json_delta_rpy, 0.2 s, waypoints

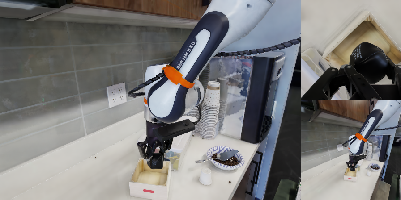R 464 98 119, 3 4 -100, 19 98 4, 46. Camera 100 469 526, 68 -66 -32, -71 -71 -4

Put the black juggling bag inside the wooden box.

{"arm": {"position": {"x": 17.0, "y": 4.5, "z": -7.0}, "rotation": {"roll": -1.4, "pitch": 1.3, "yaw": -1.5}, "grip": 0.07}}
